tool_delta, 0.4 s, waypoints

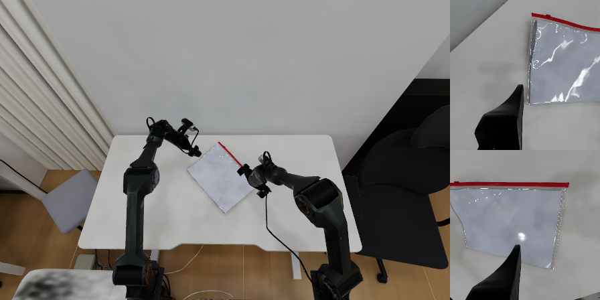R 88 959 465, -16 95 27, 66 31 -68, 100. L -180 947 641, 43 89 15, 68 -21 -71, 100. Camera 1103, -2 83 55, 100 3 0

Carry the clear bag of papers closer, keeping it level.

R489499528499499504500 L497498534497502502500
